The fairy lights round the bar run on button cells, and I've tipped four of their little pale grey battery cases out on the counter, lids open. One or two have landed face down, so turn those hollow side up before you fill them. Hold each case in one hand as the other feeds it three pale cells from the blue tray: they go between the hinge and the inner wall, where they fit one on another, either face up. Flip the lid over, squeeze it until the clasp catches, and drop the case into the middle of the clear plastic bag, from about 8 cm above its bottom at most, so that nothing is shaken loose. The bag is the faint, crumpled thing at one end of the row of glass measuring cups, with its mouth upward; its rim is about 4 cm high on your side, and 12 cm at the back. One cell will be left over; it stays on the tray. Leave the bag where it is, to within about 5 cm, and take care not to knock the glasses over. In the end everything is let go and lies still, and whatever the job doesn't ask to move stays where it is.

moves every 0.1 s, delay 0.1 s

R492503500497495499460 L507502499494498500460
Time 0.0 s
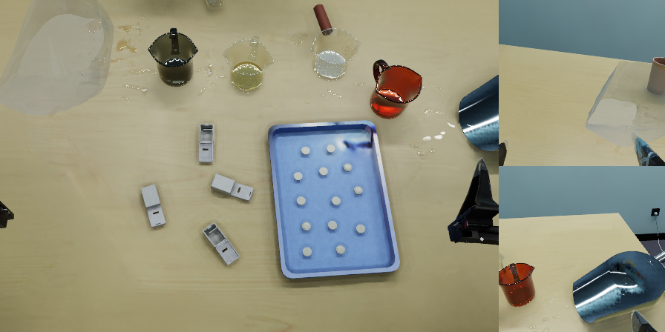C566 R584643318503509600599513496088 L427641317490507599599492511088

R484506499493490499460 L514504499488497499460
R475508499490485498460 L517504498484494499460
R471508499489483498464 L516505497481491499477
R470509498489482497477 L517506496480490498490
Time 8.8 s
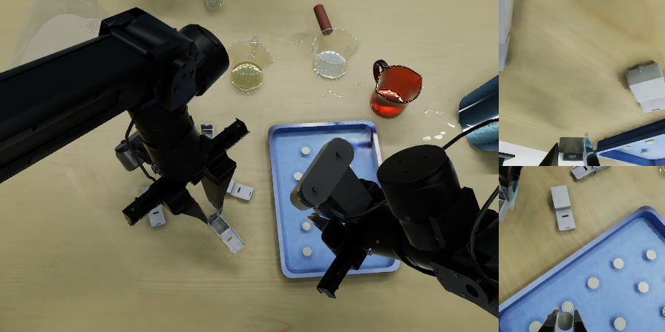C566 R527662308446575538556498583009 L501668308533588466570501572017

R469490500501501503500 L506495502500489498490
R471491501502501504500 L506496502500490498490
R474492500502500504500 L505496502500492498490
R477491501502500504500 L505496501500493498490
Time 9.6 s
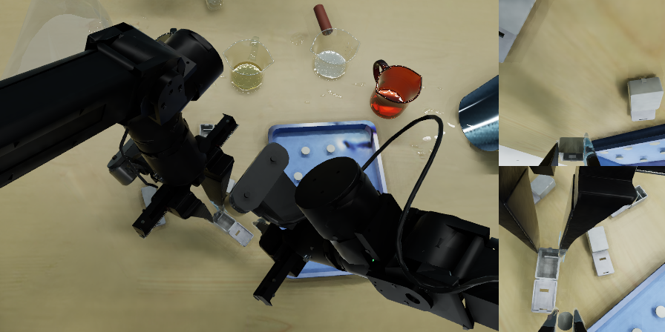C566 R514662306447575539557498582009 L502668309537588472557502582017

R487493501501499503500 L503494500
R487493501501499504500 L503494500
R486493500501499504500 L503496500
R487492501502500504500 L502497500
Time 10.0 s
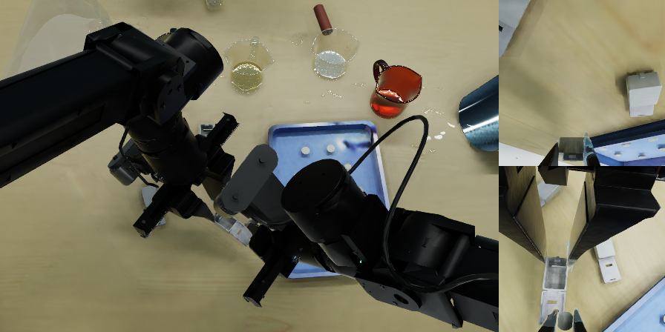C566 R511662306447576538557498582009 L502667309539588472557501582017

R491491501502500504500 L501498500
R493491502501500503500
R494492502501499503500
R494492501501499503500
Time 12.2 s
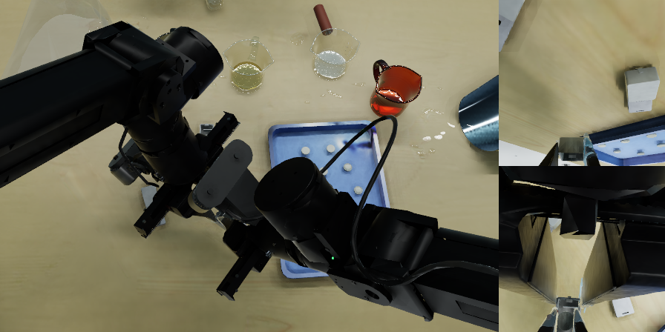C566 R504663308444573539557499582013 L503667309539588472557501582017

R502503501
R503503500
R502502500
R511494497500500500507
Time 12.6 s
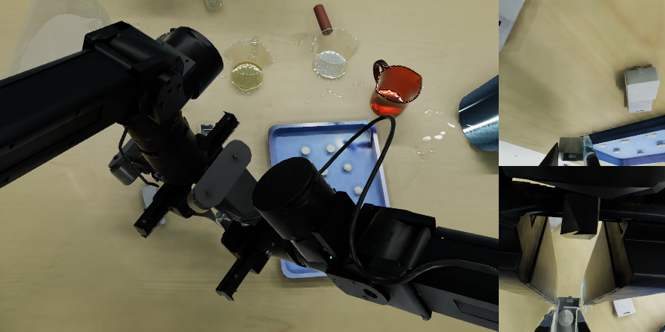C566 R504663308444573539557499582013 L503667309539588472557501582017

R519487493500500500507
R529494496
R534506500
R532512501
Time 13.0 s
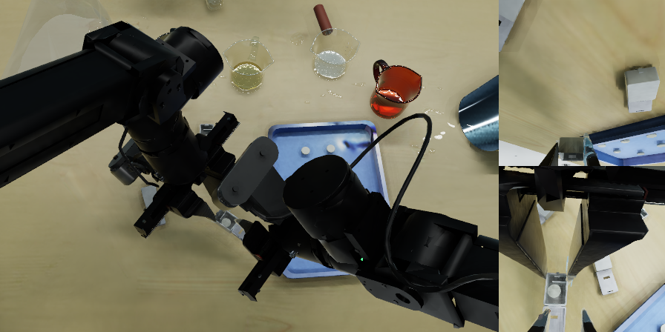C566 R512660308444573540558500581020 L503667309539588472557501582017

R525510500
R519509500500497500500
R516509500501497500500
R512506501501497501500
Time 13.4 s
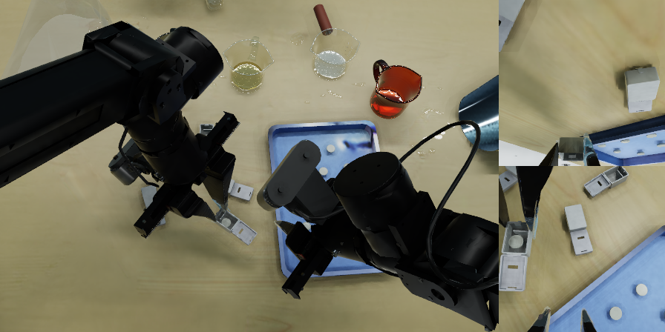C566 R522665309446574539558500581020 L503667309539588472557501582017

R509505501
R504502500
R503502499
R503502500
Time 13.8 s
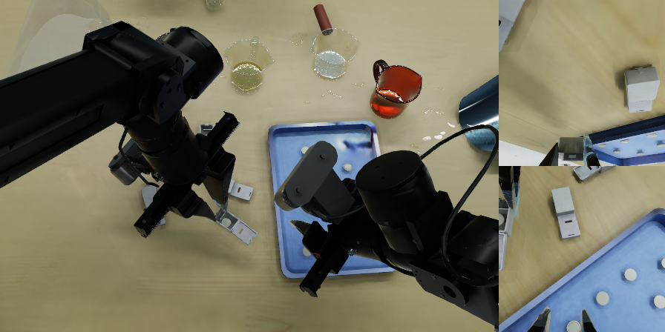C566 R526667309445574539558500582020 L503667309539588472557501582017

R504504500
R504504500
R504504499
R503503499
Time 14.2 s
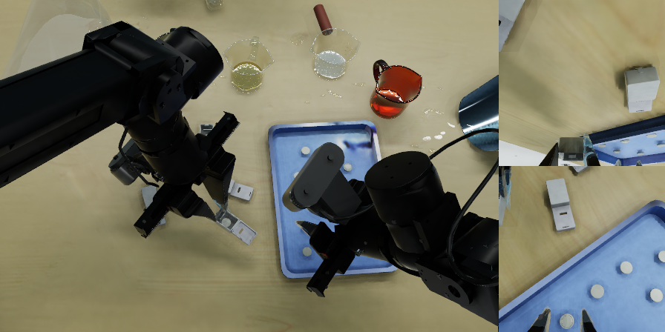C566 R529669310445574539558500582020 L503667309539588472557501582017

hold
R498499499
R497499499
R498499499
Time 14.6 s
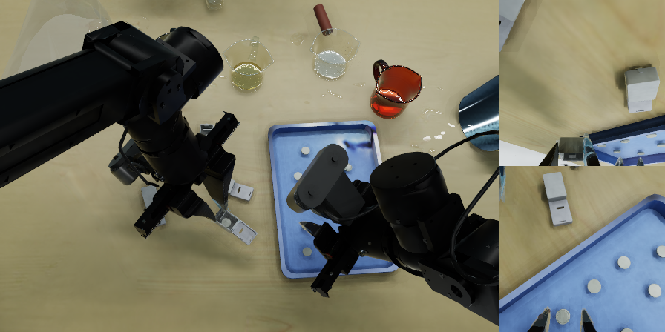C566 R529669310445574539557500582020 L503667309539588472557501582017

hold
hold
hold
hold
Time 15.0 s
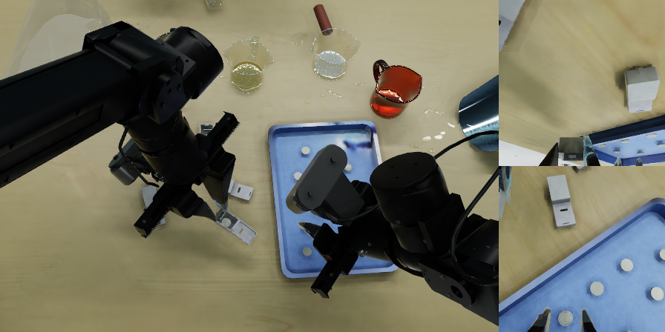C566 R529669310444573539556500583020 L503667309539588472557501582017

R501507499
R502515498
R502517498
R501513500
R499506501
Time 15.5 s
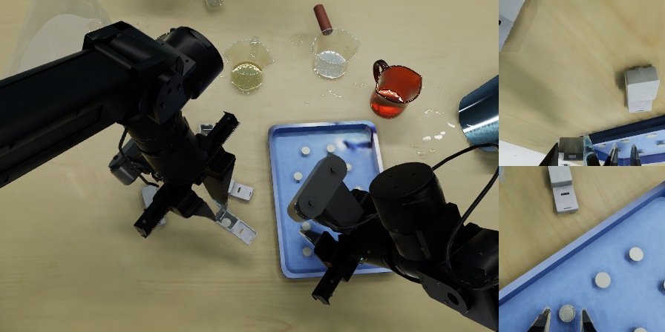C566 R530674309444573538556500583020 L503667309539588472557501582017

R499503501
R501503500500501499488
R502503499500501499488
R502503499499501499493
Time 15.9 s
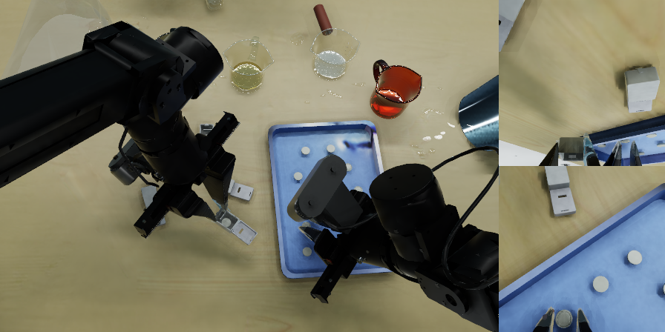C566 R529674310443572539556499583012 L503667309539588472557501582017

R502503500
R502503499
R502503499
R501489499
R499475499
R485463497
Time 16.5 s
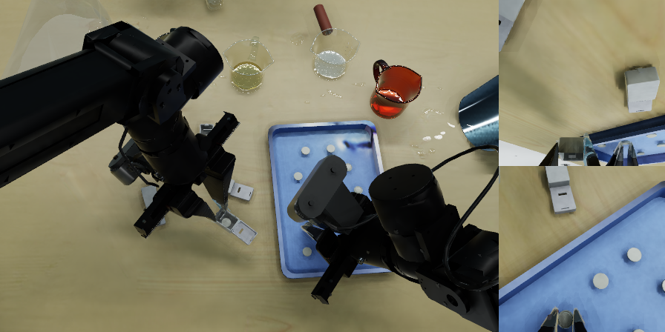C566 R530672309445573539557499582009 L503667309539588472557501582017

R473460495
R469474493
R473487495
R478495497
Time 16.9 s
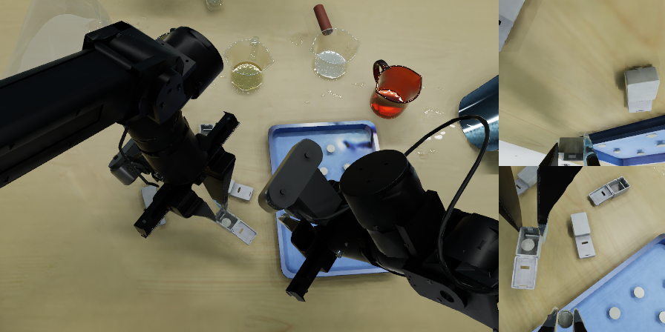C566 R520661307444573539556499583009 L503667309539588472557501582017

R481494499
R484493500
R489494501
R490494501
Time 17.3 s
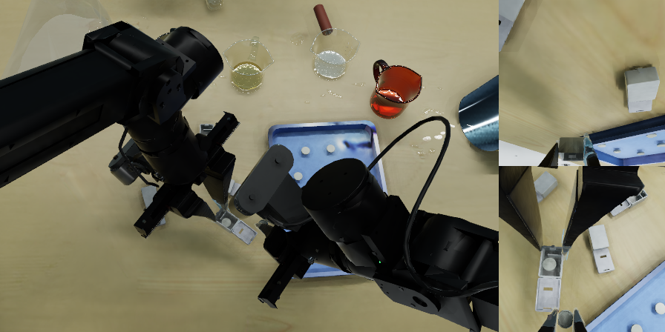C566 R514661305446575538557499582009 L503667309539588472557501582017

R490495501
R489495501
R489494502
R488494502502500503500
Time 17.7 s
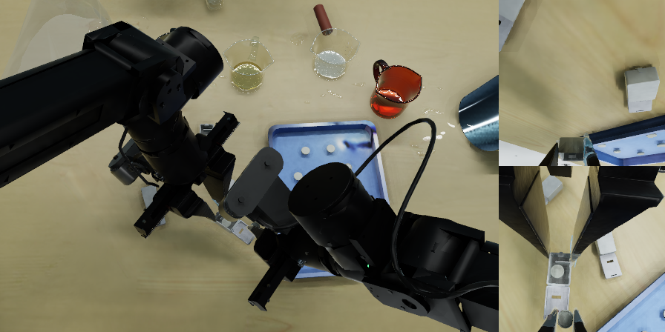C566 R512662305446575538557499582009 L503667309539588472557501582017

R488494502502500503500
R491494502
R494493502
R495493502
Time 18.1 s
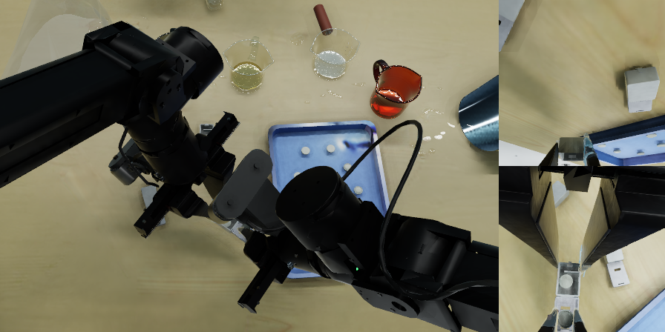C566 R510662304446575538556499583009 L503667309539588472557501582017

R496494502
R496494503
R496494503
R497495502
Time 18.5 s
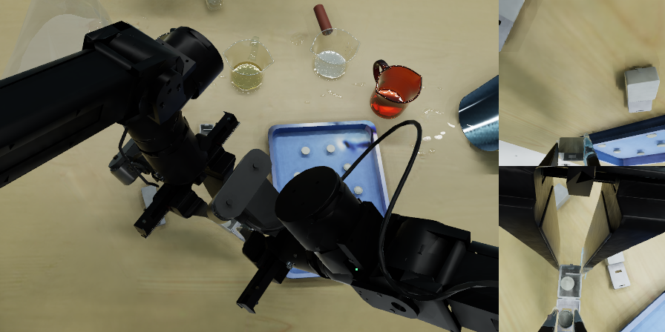C566 R509661305445574539556499583009 L503667309539588472557501582017

R499497501
hold
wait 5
R494503505
R488507510
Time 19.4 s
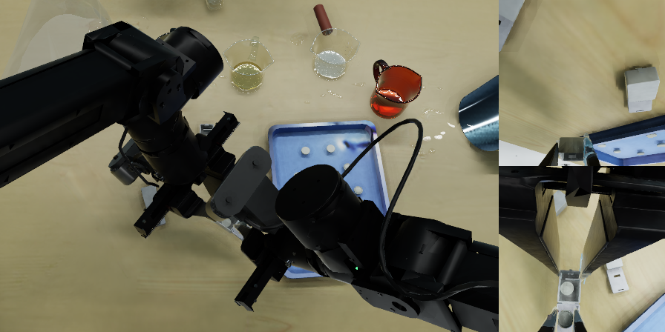C566 R508660305444573539556499583009 L503667309539588472557501582017

R489510509
R493510506
R497506503
R498503501
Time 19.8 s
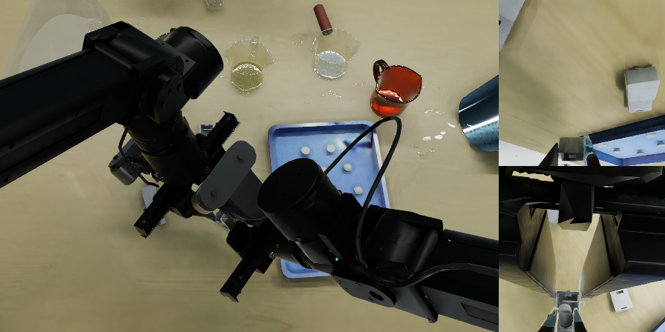C566 R505663308444573539557499582009 L503667309539588472557501582017

R499502500500500499505
R500502500500500499505
R501502500
R501503499
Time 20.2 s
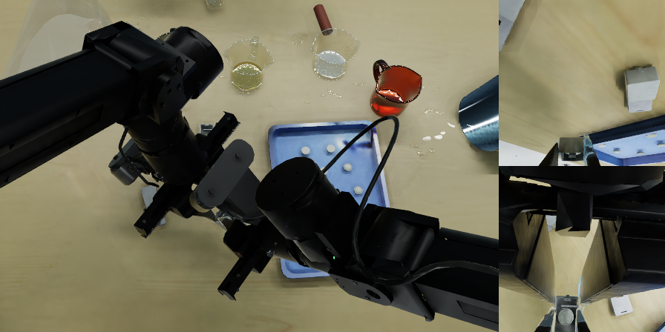C566 R504663308444573540557499582013 L503667309539588472557501582017

R501503499
R501502500
R510495498499500499507
R520488496499500500507
R529494504
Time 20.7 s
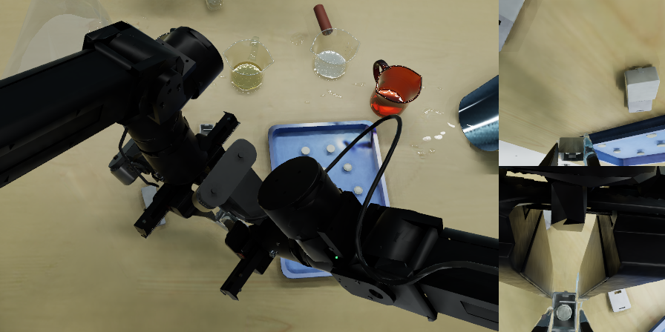C566 R508661308444573540558499582019 L503667309539588472557501582017

R532506510
R528511511
R522509509500497500500
R517508508501497501500
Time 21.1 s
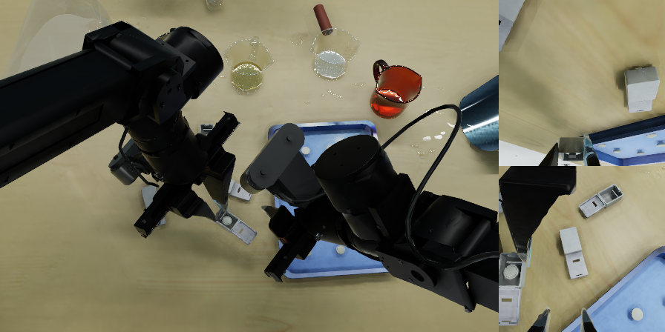C566 R518663313446574540559499581020 L503667309539588472557501582017

R514508507500497501500
R511506506
R508505504
R504504501
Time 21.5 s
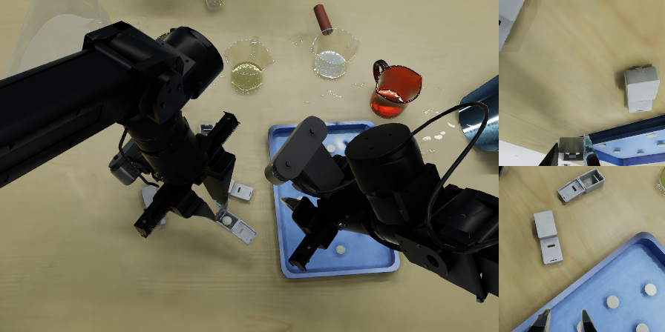C566 R524666317445574540558499581020 L503667309539588472557501582017

R502504500
R503504500
R504505501
R503505501
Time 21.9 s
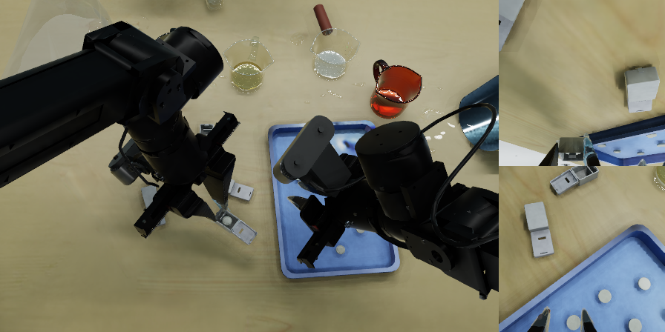C566 R526668318445574540558499581020 L503667309539588472557501582017

R503505501
R503504500
R501502499
R498501498
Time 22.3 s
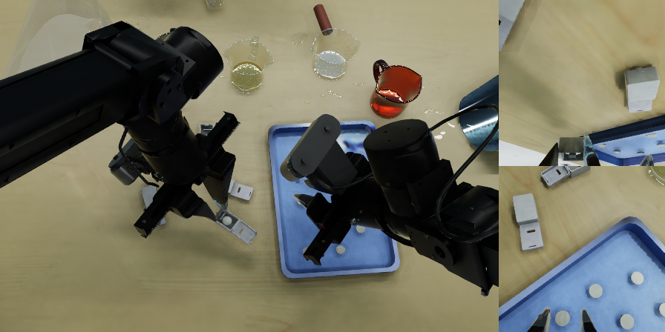C566 R528669319445574540558499581020 L503667309539588472557501582017

R498500498
R498500498
R498500498
hold
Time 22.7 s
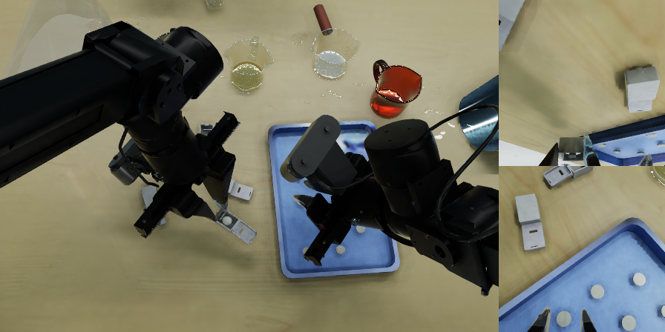C566 R528669318444573539557500582020 L503667309539588472557501582017

hold
R501508499
R502515497
R502517498
R500512500
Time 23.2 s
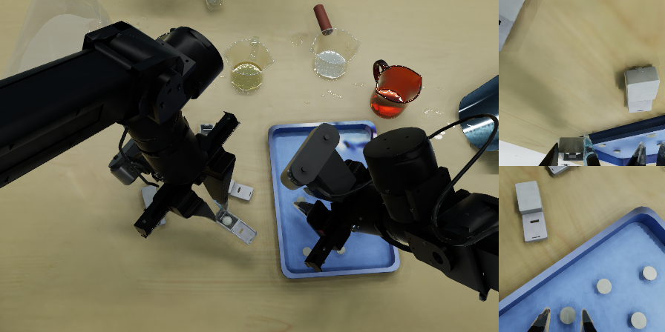C566 R528674317444574538557501582020 L503667309539588472557501582017

R499505502
R501503501
R502503500500501499487
R502503500500500499487
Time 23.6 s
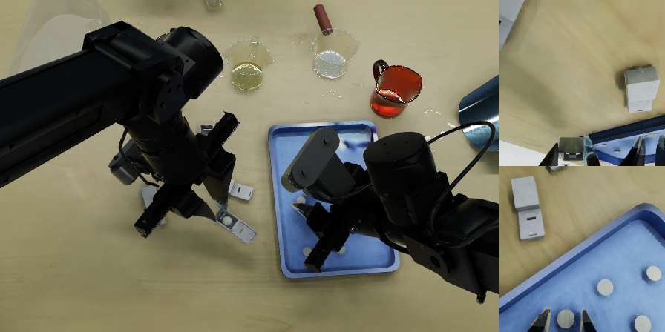C566 R528674318443572539557500582014 L503667309539588472557501582017

R501503499499500499493
R501503498
R501503498
R501503498
R500489498
R498474497
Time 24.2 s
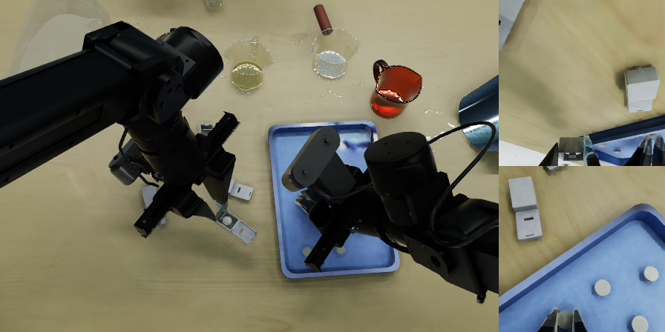C566 R528674318443573539557500582009 L503667309539588472557501582017

R486462491
R474457488
R472472484
R477485487
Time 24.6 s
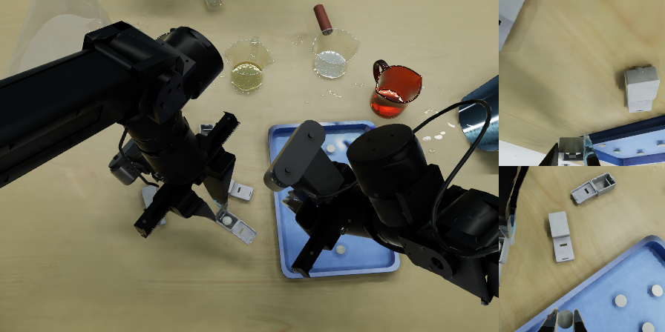C566 R520662312443574537555500584009 L503667309539588472557501582017

R481493490501503500500
R483492495502503501500
R486492497502503502500
R491492501501502502500
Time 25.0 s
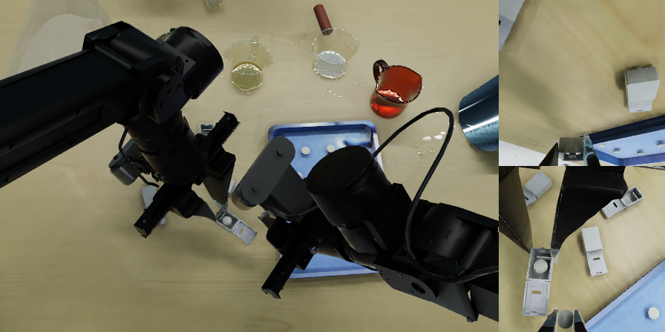C566 R515662307446575537556499583009 L503667309539588472557501582017

R491492502502502502500
R491493501502502502500
R491494500502501502500
R491493501502501503500
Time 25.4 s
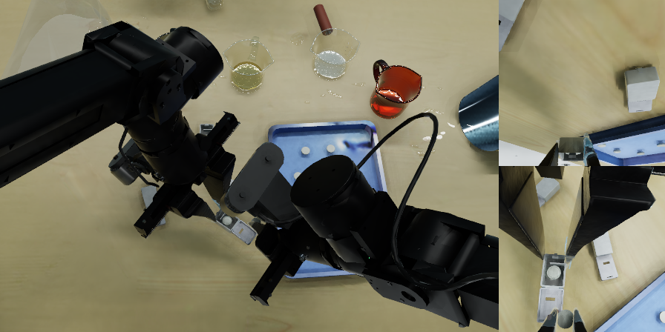C566 R512662306446576537556499583009 L503667309539588472557501582017

R490492501502501503500
R489492501502502503500
R491492503502502503500
R494492504502502503500
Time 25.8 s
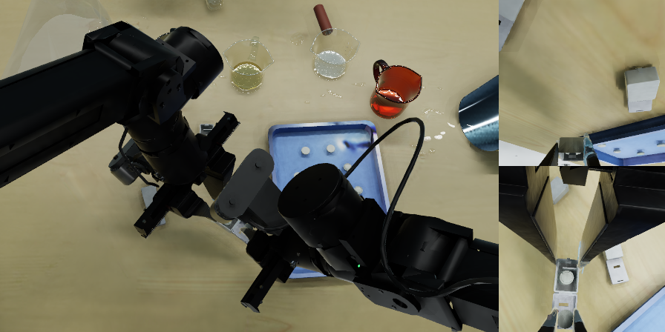C566 R510662304446576537556499583009 L503667309539588472557501582017

R496491505502501503500
R496491505502501503500
R497492505502501503500
R497493505502501503500
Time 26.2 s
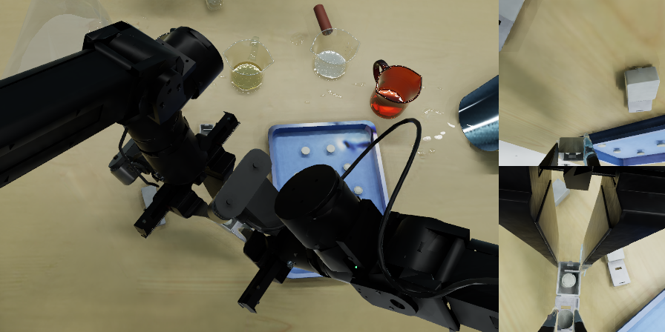C566 R510662304446575538556499583009 L503667309539588472557501582017

R497493504502501503500
R498495502
R499497502
hold
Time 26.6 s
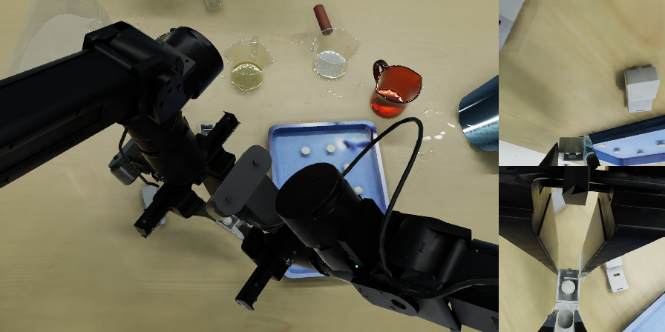C566 R509660305444574539556499583009 L503667309539588472557501582017

hold
hold
R494503505
R489507509
R489509509
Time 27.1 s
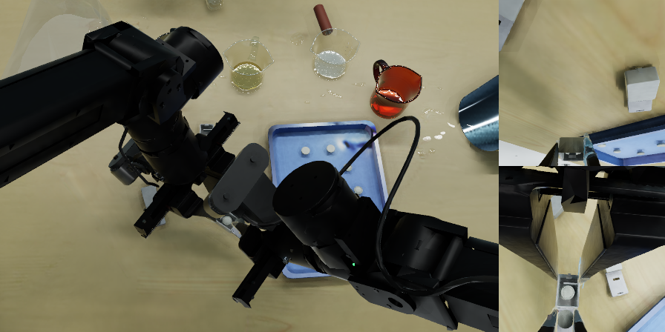C566 R507661307444573539557499582009 L503667309539588472557501582017

R493510506
R497506503
R499503501
R500502500500499499505
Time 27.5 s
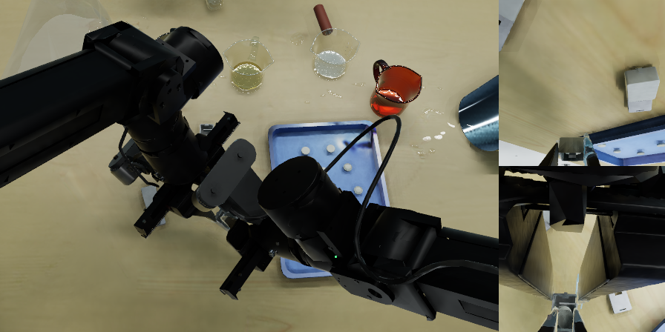C566 R505663308444573539557499582009 L503667309539588472557501582017

R500502499500499499505
R500502499
hold
hold
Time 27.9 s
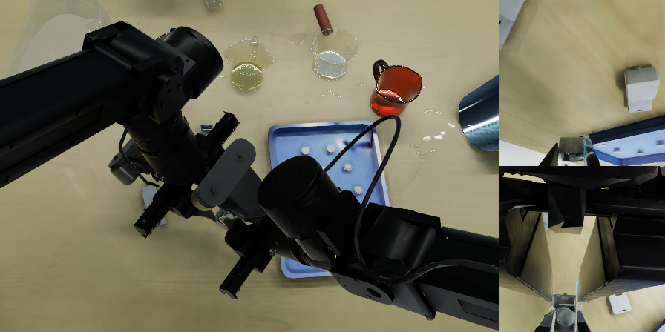C566 R505663308444573539557499582013 L503667309539588472557501582017

hold
R506496496
R511492492
R512490491
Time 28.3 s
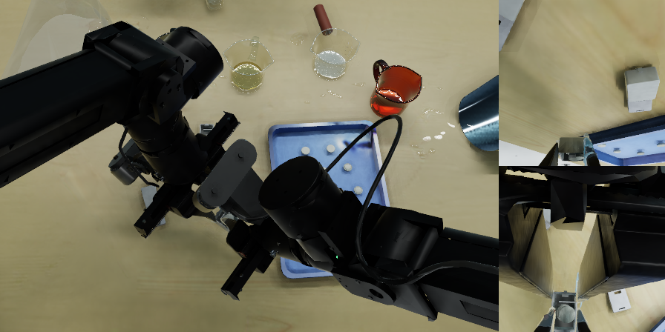C566 R506662308444573539557499582013 L503667309539588472557501582017

R511493491
R508497494
R504500496
R502502498
